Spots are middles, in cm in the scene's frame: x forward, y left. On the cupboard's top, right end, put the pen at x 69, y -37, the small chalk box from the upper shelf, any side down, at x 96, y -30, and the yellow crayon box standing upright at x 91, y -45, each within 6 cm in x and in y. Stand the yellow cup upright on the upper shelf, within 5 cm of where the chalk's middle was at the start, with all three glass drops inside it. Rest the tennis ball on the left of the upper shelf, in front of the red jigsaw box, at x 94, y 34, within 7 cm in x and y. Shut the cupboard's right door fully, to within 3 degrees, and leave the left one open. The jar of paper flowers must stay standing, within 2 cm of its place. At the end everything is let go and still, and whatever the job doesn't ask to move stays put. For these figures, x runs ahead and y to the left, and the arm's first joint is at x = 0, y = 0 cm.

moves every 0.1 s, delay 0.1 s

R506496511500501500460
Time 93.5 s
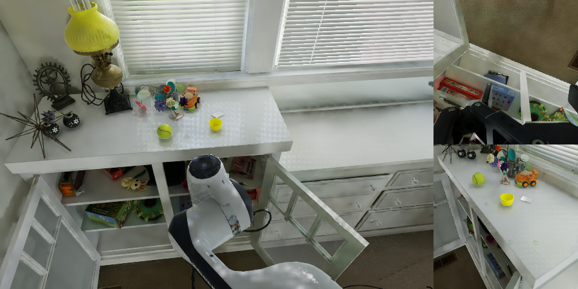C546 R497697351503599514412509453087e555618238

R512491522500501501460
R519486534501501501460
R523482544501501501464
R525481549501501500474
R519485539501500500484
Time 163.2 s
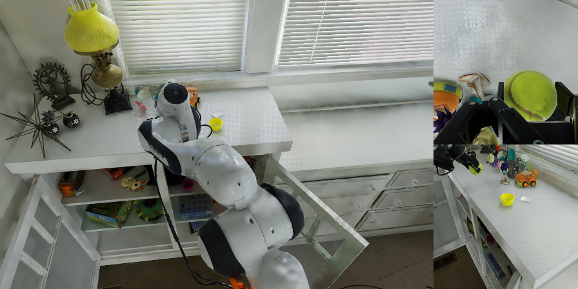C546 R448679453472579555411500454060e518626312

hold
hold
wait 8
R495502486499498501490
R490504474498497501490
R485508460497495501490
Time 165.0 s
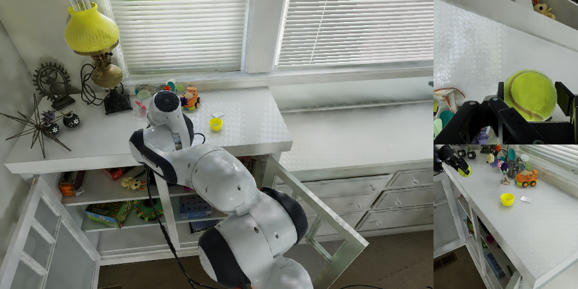C546 R440683440469581549414499449060e519623306

R486515454499495501490
R488512461499496502490
R487515462500496502490
R486519463500496502490
R484524461500496502490
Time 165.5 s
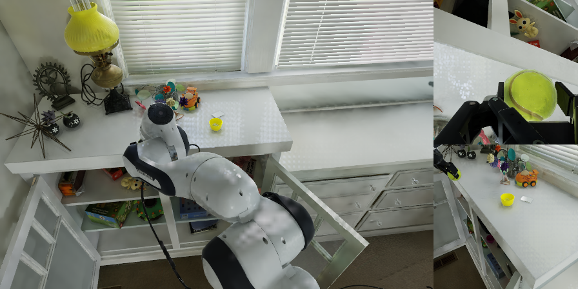C546 R434688428467583545417497444060e520620301

R487519467500497502490
R486523472501497502490
R486527476502497502490
R484533476502497502490
R487528481502498502490
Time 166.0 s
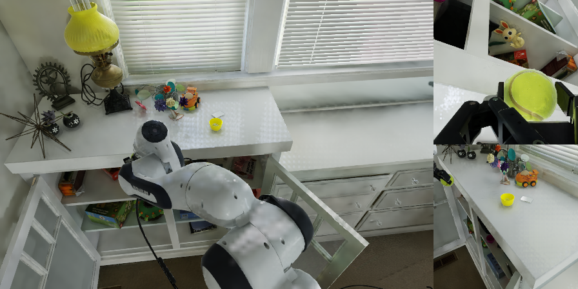C546 R427697418464583543420496441060e520619299

R485531487502499502490
R483535493503499502490
R480541496503499502490
R482535498502499502490
R481536501503499502490
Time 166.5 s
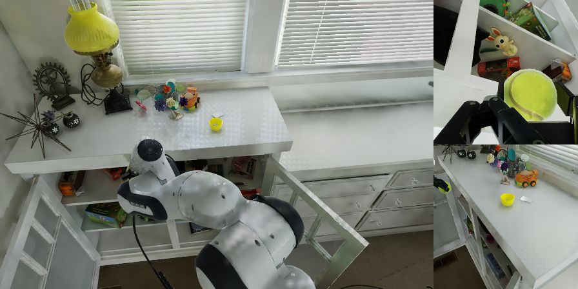C546 R422710413463582543421496439060e516621301

R481537504503499502490
R479540507504499502490
R482533507503499502490
R481534511504499502490
R479534514504500502490
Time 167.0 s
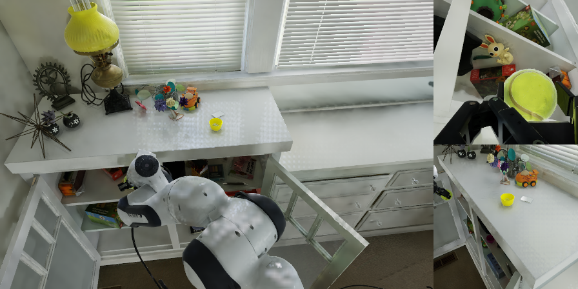C546 R417724413462581544422497438060e510627306

R477538517505500503490
R480531515504500503490
R480533517505500503490
R480535520505500503490
R479538522505500503490
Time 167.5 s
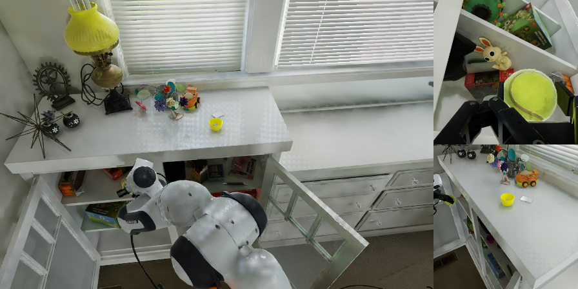C546 R411737415461580546422498437060e502634312

R482531519505500503490
R482533521505500503490
R481535522506500504490
R480539524506499504490
R483532521506500504490
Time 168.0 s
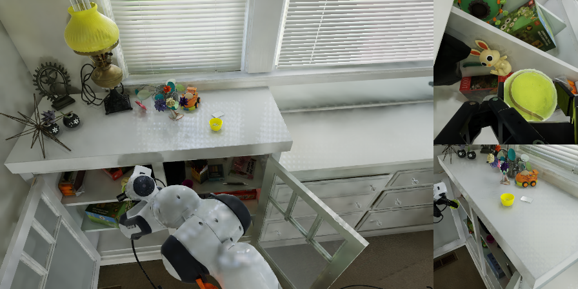C546 R406750420459577549423500436060e496645318

R483533523506499505490
R483534526507499505490
R483538528507499506490
R487529525506499505490
R487531527506499506490
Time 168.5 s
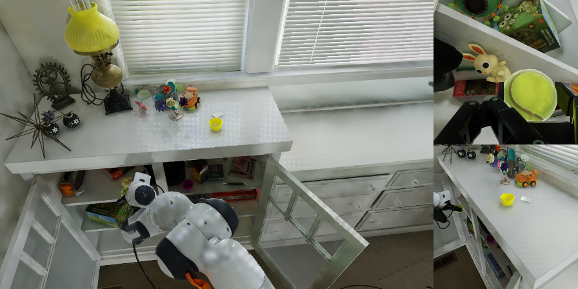C546 R401763425456574552424500435060e490658323

R485532529506499506490
R486527528506499506490
R484529529506499506490
R483531530506498506490
R481529531505498506490
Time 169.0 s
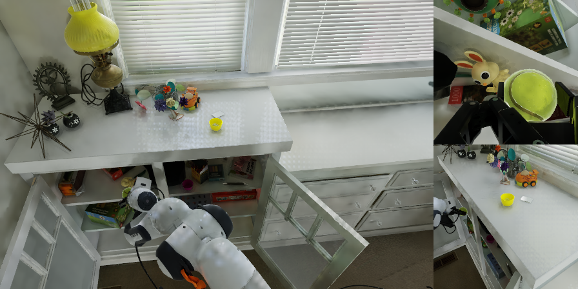C546 R397775431454570554424501435060e488674328

R482528531505499506490
R487519526504499504490
R488517525503499503490
R489514523502499502490
R491510520502499502490
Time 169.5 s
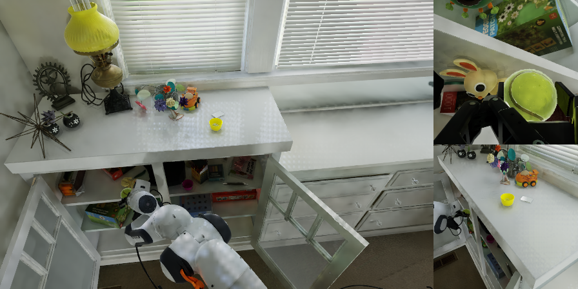C546 R392784437451567556425500434060e487690331

R493510519502499502490
R495510518
R496510517
R499508515
R499507514
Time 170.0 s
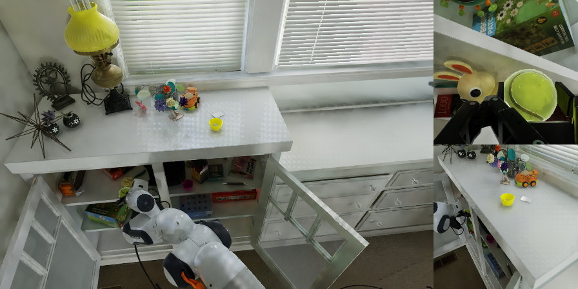C546 R389787441450567556425500434060e488701331

R500507514
R500507513
R501506513
R502506512
R503505511
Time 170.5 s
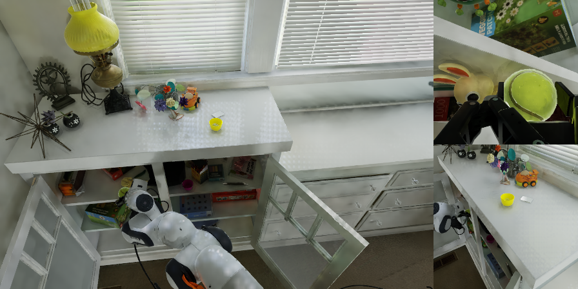C546 R387789442450566556425500434060e489709330

R504504511
R505502510
R506501509
R506501509
R506501508
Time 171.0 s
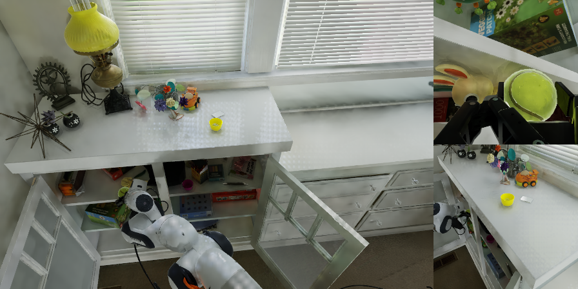C546 R386790443450566556425500434060e490714329

R506501507
R504502504
R501501501
hold
R498500498
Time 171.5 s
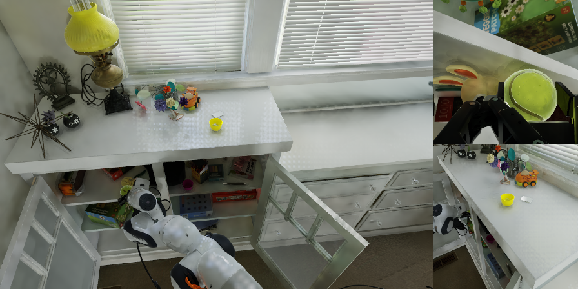C546 R388790446449565557425500433060e492717329

R499500498
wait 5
R500502498
R500503498
R501502499
hold
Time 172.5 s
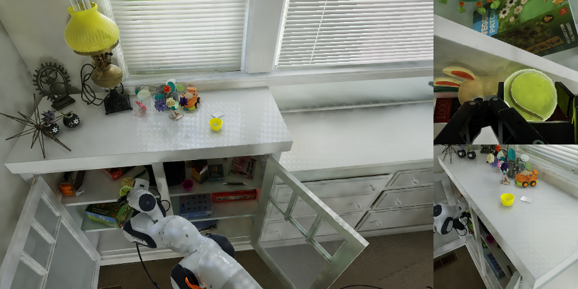C546 R388791445449565556426500433060e491718329

R501501500500501500515
R501501500500501500515
R501501500500501500515
R501501500500501500509
hold
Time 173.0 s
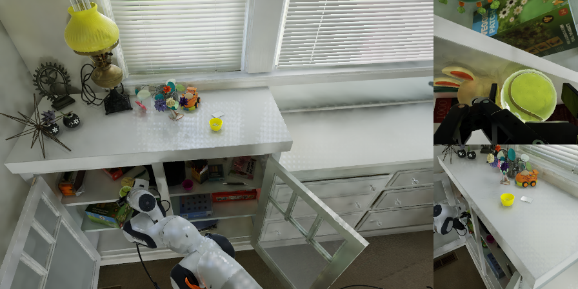C546 R388791445449565556426500433075e491718329

hold
hold
hold
hold
hold
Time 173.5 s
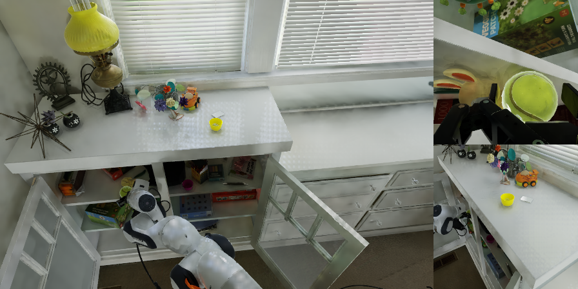C546 R388791445450565557425500434075e491718329

hold
R500498499
R501497498
R503495496
R505493495
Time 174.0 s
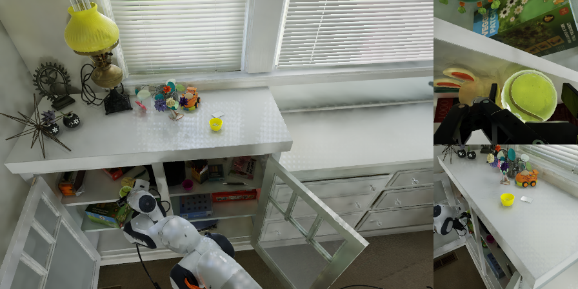C546 R388791445449564557425500434075e491716329

R507490492
R509488489
R512488485
R514489481497500498500
R519495474495501498500
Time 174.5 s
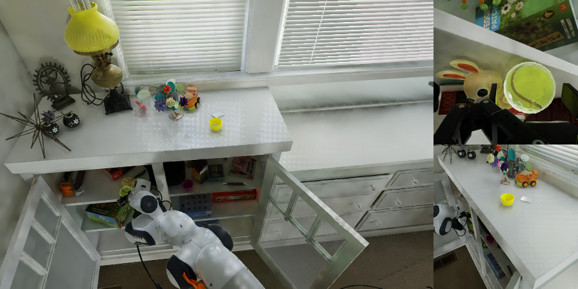C546 R390787443449563558425500434075e489704331

R522500469493503498500
R527506463491504497500
R529510459489504497500
R534510458489504497500
R538509459489503497500
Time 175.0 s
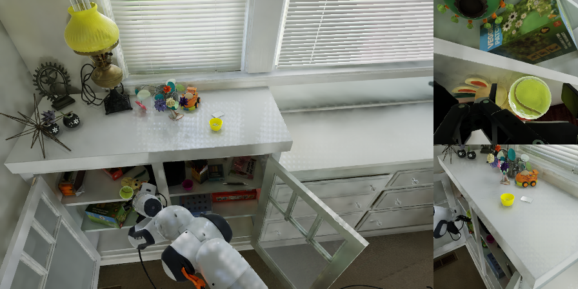C546 R399788435452568556421496438075e488688331

R530506466491502498500
R532504470493500499512
R534502473493499499512
R535502475494498499510
R537500480495496499500
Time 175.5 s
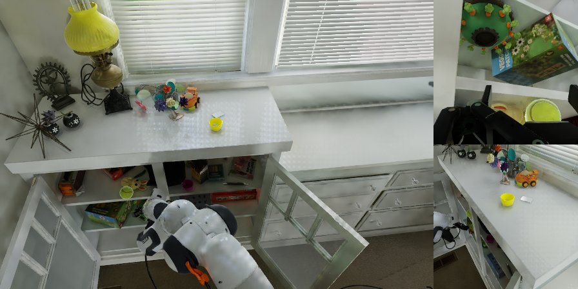C546 R414792427457574552418492444087e492677333

R537497484497494499500
R538495488498493499500
R526494490499493499500
R525492494499492499500
R525491496499492500500
